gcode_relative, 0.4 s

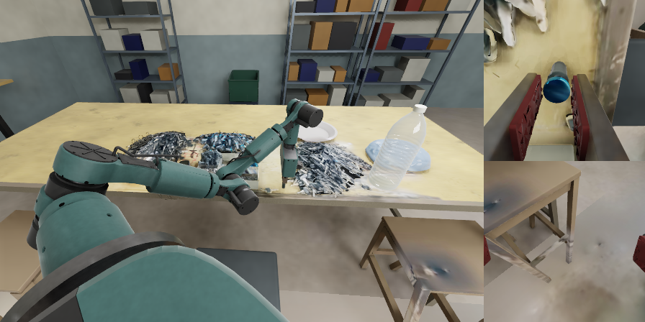R 662 -409 -67, 81 -1 -58, -3 -100 -2, 86. L 616 369 50, 0 0 -100, -76 -65 0, 17. Base. Head 47 36. Camera 88 43 574, 55 59 -59, 72 -69 -1

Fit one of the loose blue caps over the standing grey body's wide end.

T2 G91 G1 X1.8 Y-1.7 Z-4.2 A0.0 B-0.3 C0.0 S10.8
